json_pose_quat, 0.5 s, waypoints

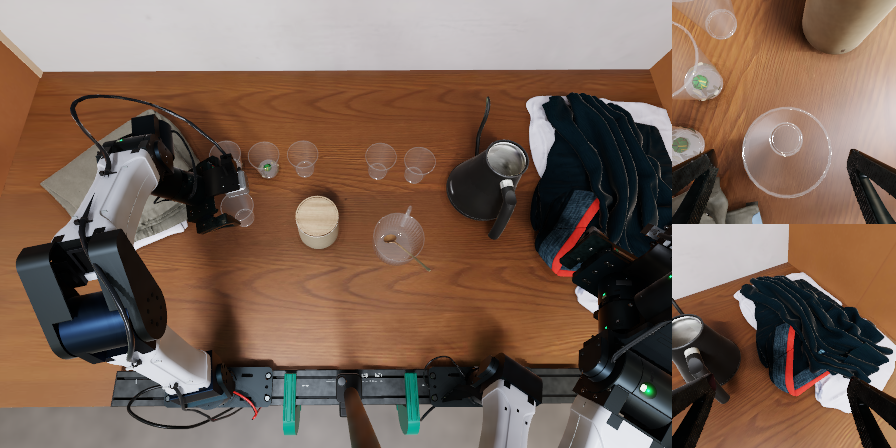R 199 -388 270, 70 -50 -50, -58 -81 0, 95. L 353 243 92, 13 -47 -87, -97 -22 -2, 94. Camera 60 32 786, 33 -1 -94, 0 -100 0
{"right": {"position": [0.199, -0.388, 0.270], "rotation": [0.152, 0.824, -0.266, 0.476], "gripper": 0.095}, "left": {"position": [0.353, 0.243, 0.092], "rotation": [0.150, 0.755, -0.605, 0.203], "gripper": 0.094}}

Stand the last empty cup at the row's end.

{"right": {"position": [0.199, -0.388, 0.269], "rotation": [0.150, 0.824, -0.265, 0.477]}, "left": {"position": [0.353, 0.235, 0.067], "rotation": [0.159, 0.767, -0.591, 0.194], "gripper": 0.095}}
